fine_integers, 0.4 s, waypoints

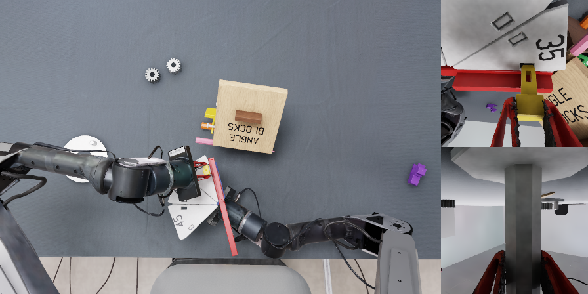R 266 68 79, 50 80 -33, -85 53 0, 24. L 316 45 216, 12 -50 -86, 97 23 0, 21. Camera 279 0 995, 11 1 -99, -2 -100 -1
26586,6779,7947,-9515,17171,6775,2386,31603,4540,21586,16645,21023,-4608,2122

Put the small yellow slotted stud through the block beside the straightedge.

26551,6633,7747,-9501,17272,6712,0,31669,4579,21080,16670,21041,-4536,0
